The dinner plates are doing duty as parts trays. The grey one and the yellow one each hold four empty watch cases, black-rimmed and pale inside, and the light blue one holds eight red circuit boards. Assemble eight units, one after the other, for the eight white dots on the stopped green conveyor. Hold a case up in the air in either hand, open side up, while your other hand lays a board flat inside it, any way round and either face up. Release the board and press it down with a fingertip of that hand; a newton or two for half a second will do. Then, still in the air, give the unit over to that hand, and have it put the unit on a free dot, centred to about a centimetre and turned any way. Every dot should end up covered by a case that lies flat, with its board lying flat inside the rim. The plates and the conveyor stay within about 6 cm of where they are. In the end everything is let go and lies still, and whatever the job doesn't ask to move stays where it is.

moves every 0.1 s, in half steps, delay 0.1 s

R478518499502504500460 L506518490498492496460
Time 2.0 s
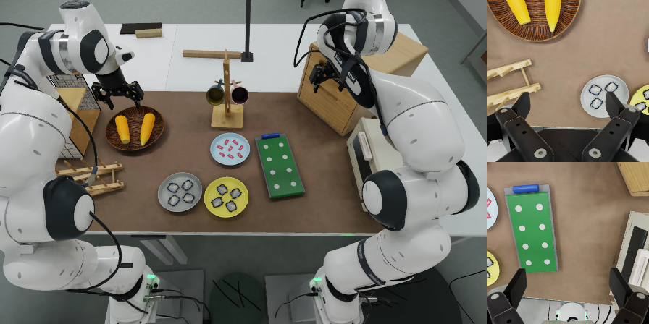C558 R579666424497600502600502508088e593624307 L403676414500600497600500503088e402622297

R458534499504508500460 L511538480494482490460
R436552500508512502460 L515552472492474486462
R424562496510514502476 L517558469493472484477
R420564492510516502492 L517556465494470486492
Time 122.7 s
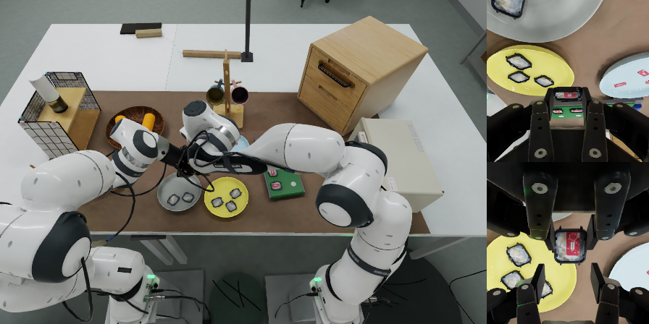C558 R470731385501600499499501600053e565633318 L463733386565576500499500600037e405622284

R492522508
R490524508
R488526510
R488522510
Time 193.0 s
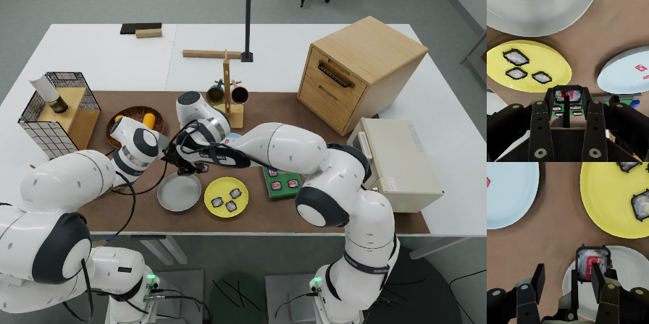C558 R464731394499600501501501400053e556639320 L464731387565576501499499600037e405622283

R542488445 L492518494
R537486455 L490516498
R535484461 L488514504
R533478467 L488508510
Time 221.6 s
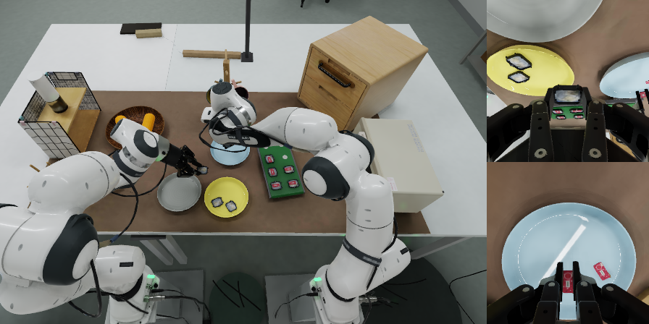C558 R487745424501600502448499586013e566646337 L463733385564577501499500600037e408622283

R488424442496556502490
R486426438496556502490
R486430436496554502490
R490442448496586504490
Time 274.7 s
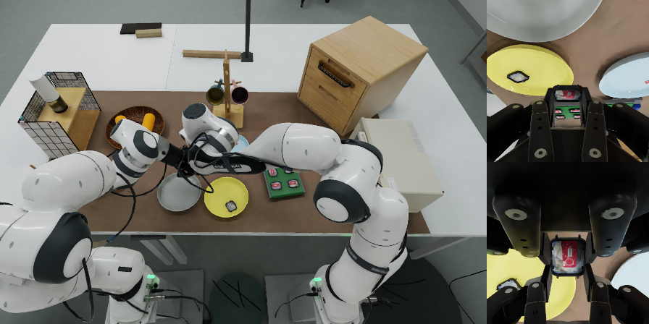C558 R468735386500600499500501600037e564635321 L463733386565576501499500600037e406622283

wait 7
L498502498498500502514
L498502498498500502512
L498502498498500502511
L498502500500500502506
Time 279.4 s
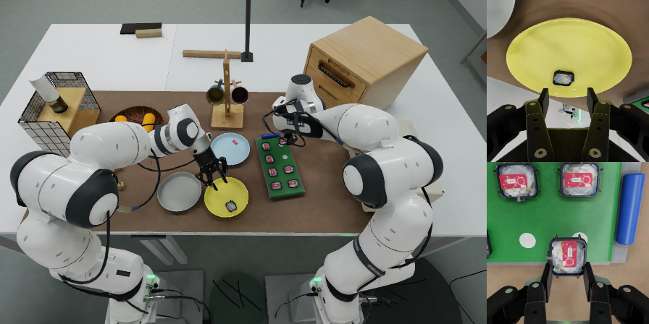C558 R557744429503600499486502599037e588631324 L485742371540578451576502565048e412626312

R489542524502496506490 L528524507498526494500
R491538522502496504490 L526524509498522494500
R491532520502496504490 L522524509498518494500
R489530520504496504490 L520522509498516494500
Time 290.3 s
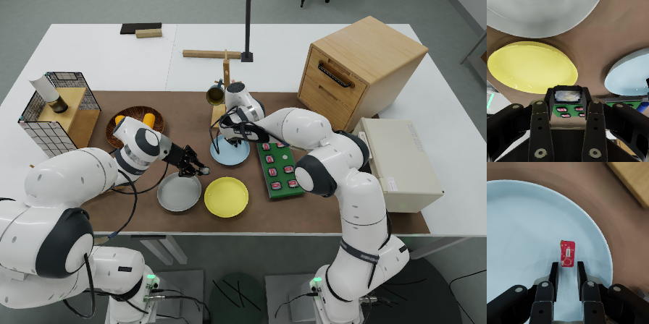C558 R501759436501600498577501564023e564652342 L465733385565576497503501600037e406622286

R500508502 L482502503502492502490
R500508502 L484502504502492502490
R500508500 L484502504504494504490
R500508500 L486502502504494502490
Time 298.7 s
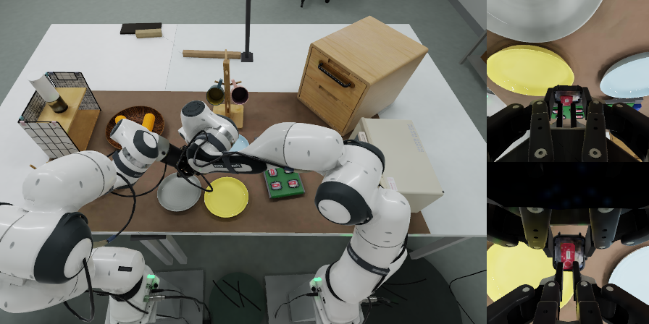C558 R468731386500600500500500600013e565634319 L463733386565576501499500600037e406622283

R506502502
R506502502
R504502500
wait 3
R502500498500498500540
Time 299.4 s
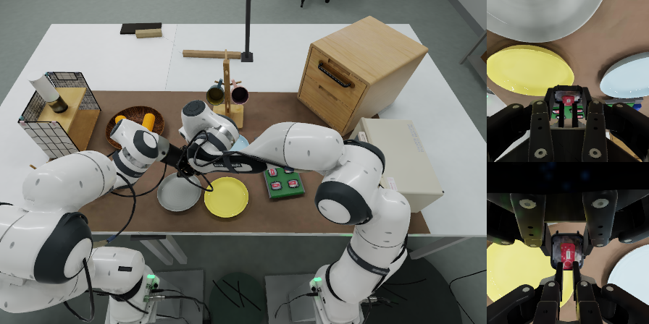C558 R469732386500600500500500600013e565634319 L463733386565576501499500600037e406622283

R502500498500498500540
R502498500500498500540
R502498500500498500528
R502498500500498500515
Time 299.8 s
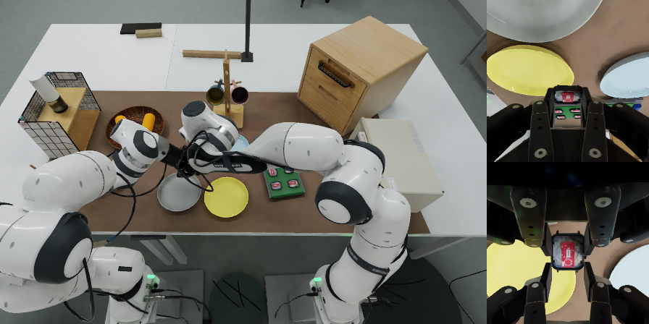C558 R469732386500600500500500600044e565634319 L463733386565576501499500600037e406622283

hold
hold
hold
hold
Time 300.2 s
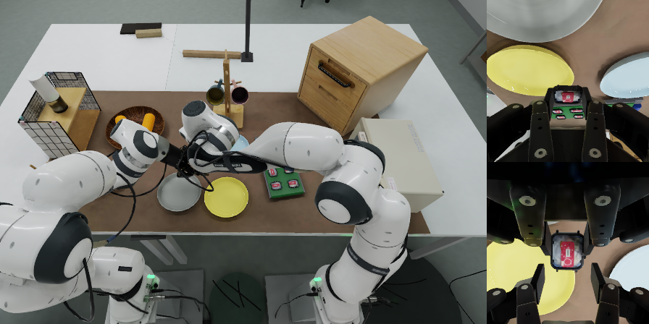C558 R469732386500600500499500600053e565634320 L463733386565576501499500600037e406622283

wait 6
R504496516
R505494536
R503494548
R494492554
R479498537
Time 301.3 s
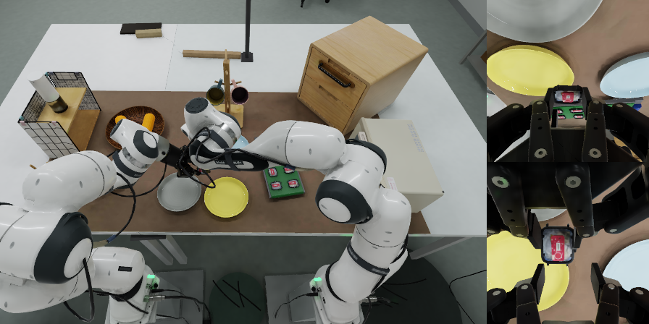C558 R471730391500600501499499600053e565635320 L463733386565576501499500600037e406622283

R467506521
R468512509
R474512503
R482508503
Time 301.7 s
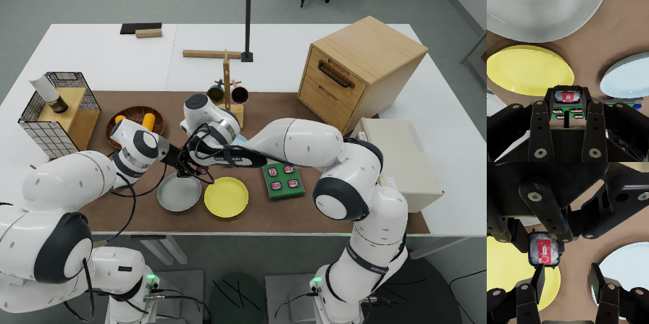C558 R469730393498600501499499600053e565636322 L463733385565576501499500600037e406622283

R486506504
R490504506
R490504504
R488504506
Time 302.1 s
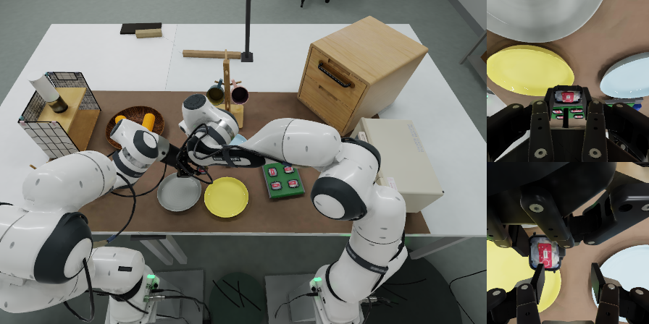C558 R468731393499600500498500600053e564637323 L463733385565576501499500600037e406622283

R490508506
R494510506
R498512504
R502512502
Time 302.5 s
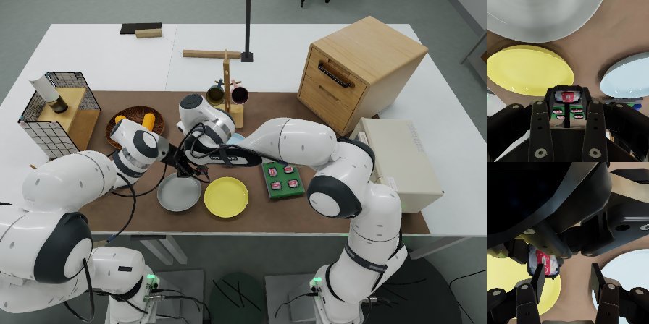C558 R466732393500600499498501600053e562638324 L463733385565576501499500600037e406622283

R502510502
R502510502
R502508502
R504508502
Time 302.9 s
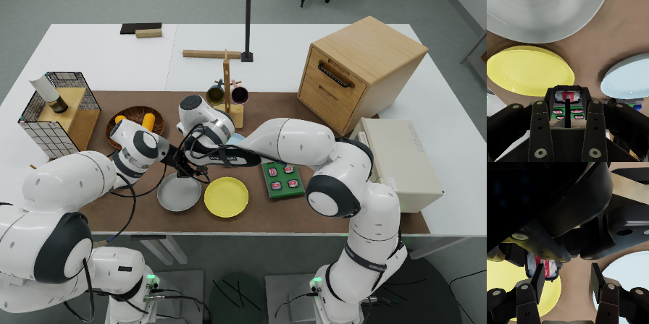C558 R466733393501600499499501600053e561639325 L463733385564576501499500600037e406622283

R498508504
R492510504
R494510504
R494510502
R498508502 L502496500
R498508500 L502496500
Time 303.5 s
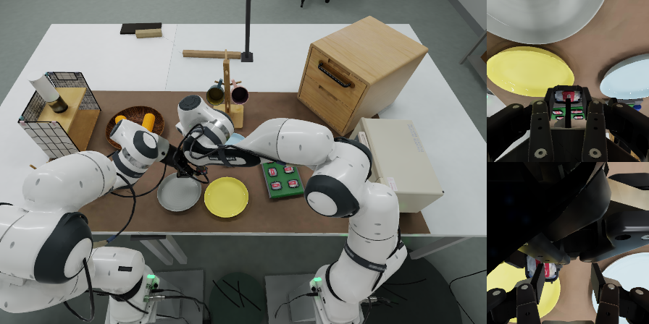C558 R465733393501600499498501600053e561639325 L462733385564577501499500600037e406622283

R500508500 L502496500
R500508500 L502496500
R500508500 L502496500
R500508500 L502496500
R500508500 L502496500
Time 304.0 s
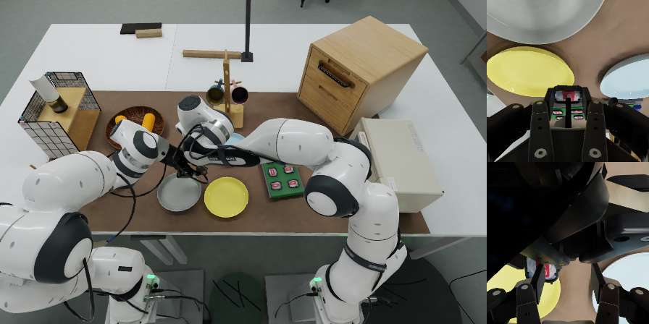C558 R465734393501600499499501600053e561639325 L462733385564577501499500600037e406622283

R500508500 L502496500
R500508500 L502496500
R500508500 L502496500
R500508500 L502496500
R504484500 L502496500
R506460500 L502496500
R510452496 L502496500
R516446493
R527454473 L502506496
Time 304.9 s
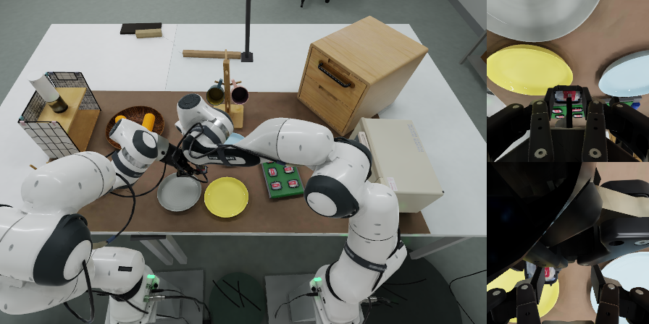C558 R465731394500600500500500600053e561639324 L463731386565576502499498600037e406622282

R533464455 L500512496
R531472455 L498514496
R530486451 L498514498
R524496451 L498514498
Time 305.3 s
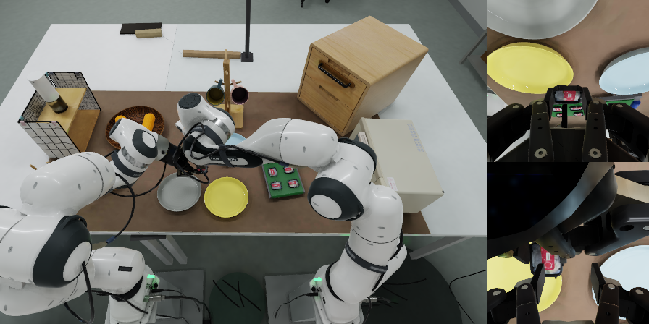C558 R467729391502600501499499600053e563637323 L463731386565576502500498600037e406622282

R517496459 L498512498
R511492468 L498508500
R509484476 L498504502
R507480480500500506500
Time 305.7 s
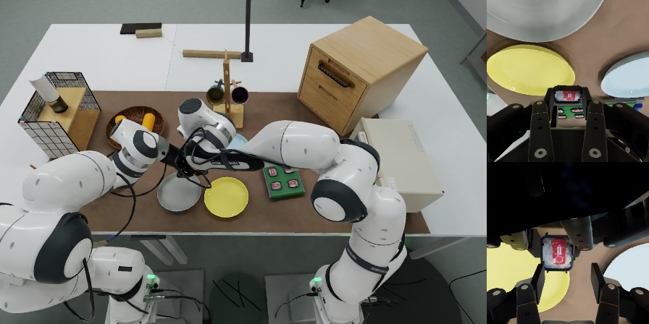C558 R468732389503600500499500600053e563636321 L463733385565576500500500600037e406622283

R507478480500500506500
R507478480498500506500
R508480484
R508496490
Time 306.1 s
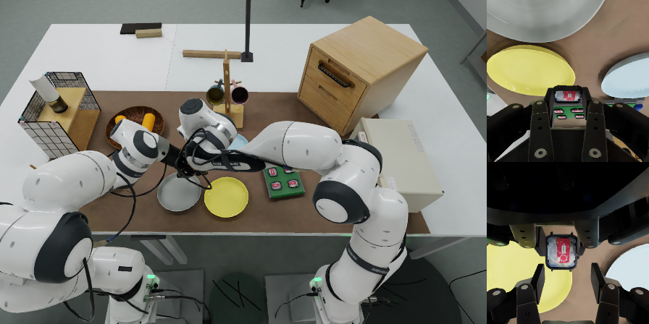C558 R468730387501600500500500600053e564635320 L463733385565576500499500600037e406622284

R506512496
R502518500
R498522502
R496522502
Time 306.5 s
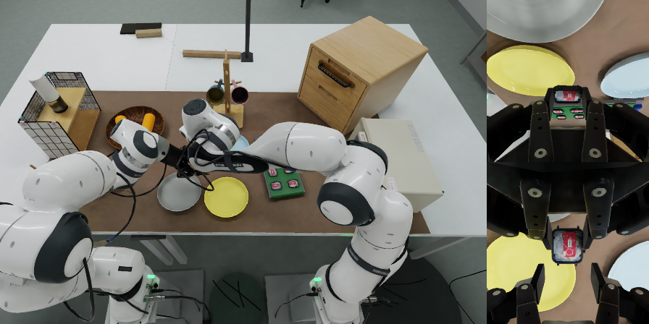C558 R470730386500600500500500600053e566634318 L463733385565576501499500600037e406622284

R494524504
R492520504
R492520506
R490522508
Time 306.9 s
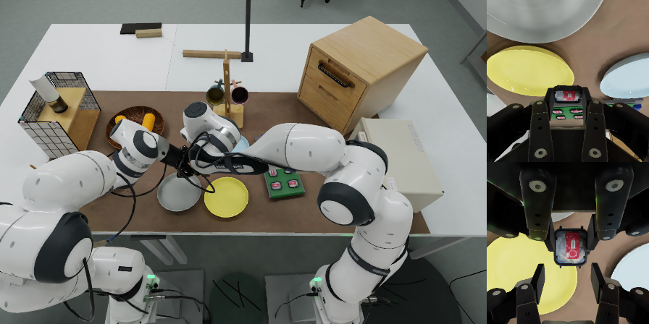C558 R470732385500600500500500600053e566634318 L463733386565576501499500600037e406622284

R490520508
R490516510
R490514510
R490512510
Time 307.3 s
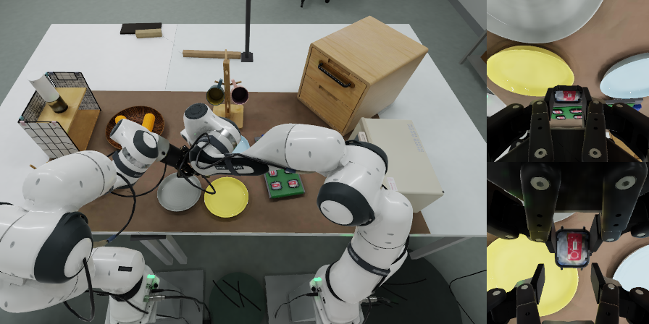C558 R470733385500600500500500600053e566634319 L463733386565576501499500600037e406622284

R488512510
R488512510
R490510510
R490506510
R492502510
R494498508
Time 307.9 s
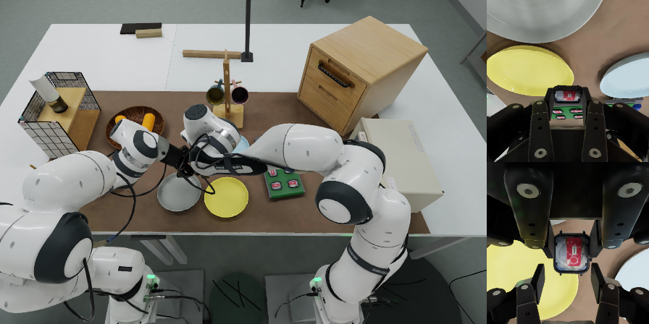C558 R469735386500600499500501600053e565635320 L463733386565576501499500600037e406622283

R498498506
hold
hold
R504498498
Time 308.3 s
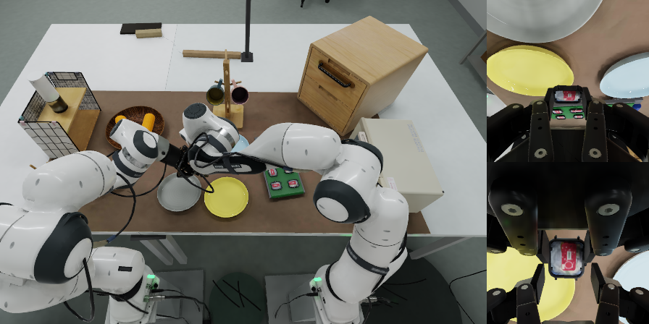C558 R468735387499600499499501600053e564635321 L463733386565576501499500600037e406622283

R504498498
R504498496
R504498496
R504498498
R504498498
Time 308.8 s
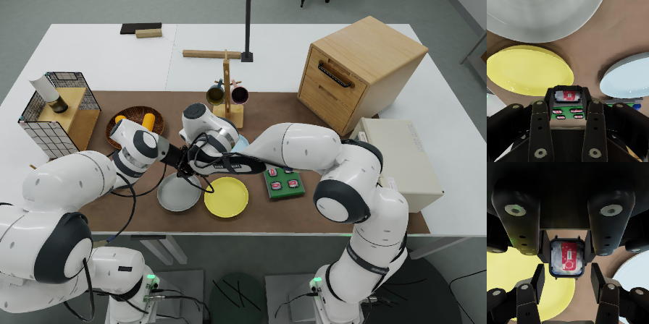C558 R468735386500600499499501600053e564635321 L463733386565576501499500600037e406622283

hold
hold
R502500500502500500460
R502498500502500500460
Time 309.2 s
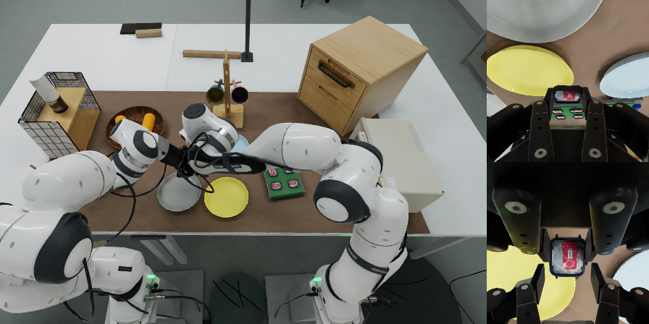C558 R469735386500600499499501600052e564635321 L463733386565576501499500600037e406622283

R502498500500502500460
R502500500500502500463
R502500500500502500464
R502500500500502500464
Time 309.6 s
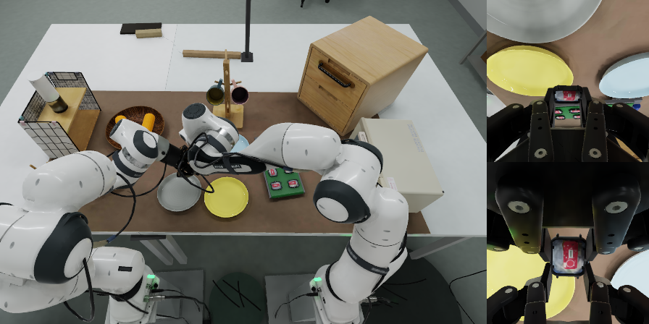C558 R469735386500600499499501600037e564635321 L463733386564576501499499600037e406622283

hold
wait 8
L502500498498500500514
L500500498498500500512
L500500498498500500512
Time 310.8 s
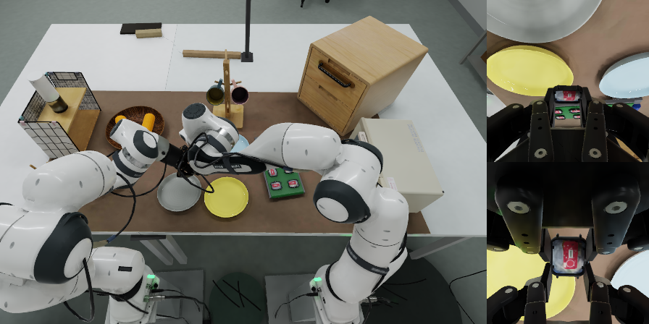C558 R469735386500600499499501600037e564635321 L463733386564576501499499600039e406622283

L500500498498500500507
R518500499 L494498502
R534500497 L490498502
R562500506 L486496502
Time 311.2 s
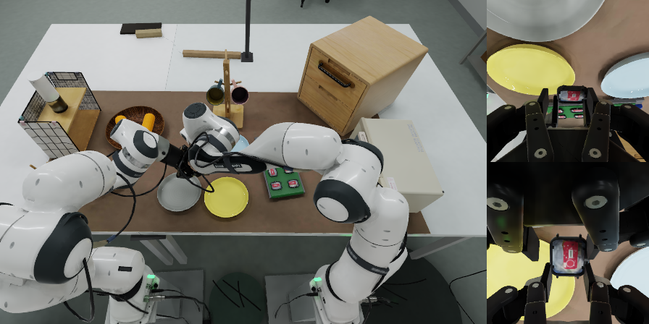C558 R470735387501600499501501600037e565635320 L463733385565576500499501600049e406622283

R582500515500494502490 L482496503
R582498517500492504490 L480494503
R584500517502490504490 L478494501
R584500517502488504490 L476492501
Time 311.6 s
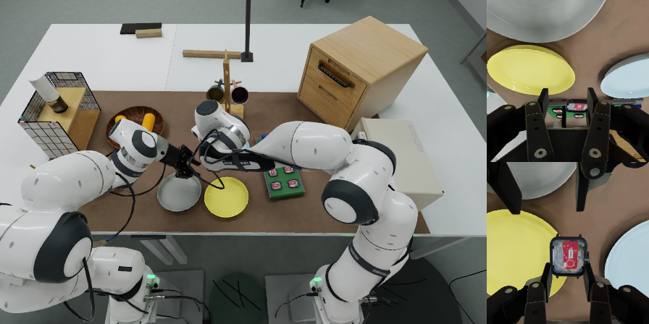C558 R483735391502600499502501600037e570632318 L462732385565576500499501600049e405622283

R586502517502488506490 L474492501
R564502510500488506490 L476494501
R566502512500488506490 L474492501
R568502514502488506490 L470492501
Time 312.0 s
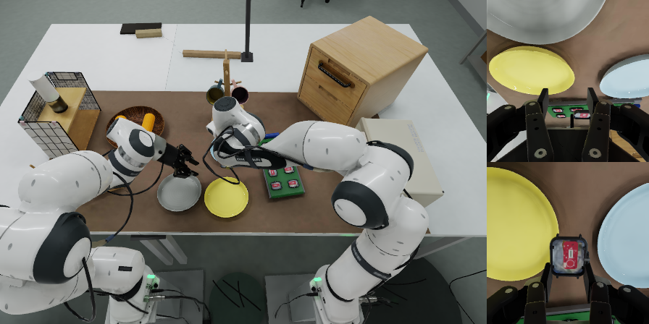C558 R495735394502600499499501600037e575629314 L460732385565576500499501600049e405622283

R575504520502488506490 L468490501
R558504516502490506490 L470492501
R562504516502490506490 L468490503502500506500
R563504518502488506490 L464490503502502510500
